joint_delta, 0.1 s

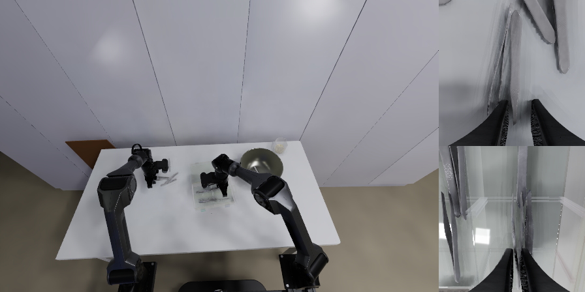R joints 38 133 -102 -3 62 -59, 360 -23 23, -1 -1 -100, 99 14 -1, 6. L joints 2 130 -90 3 57 81, 422 330 13, -3 7 -100, -99 -15 2, 18. Camera -85 -7 913, 62 -1 -78, -4 -100 -1

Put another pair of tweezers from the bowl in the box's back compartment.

R499498507500491498494 L499505509503488498501
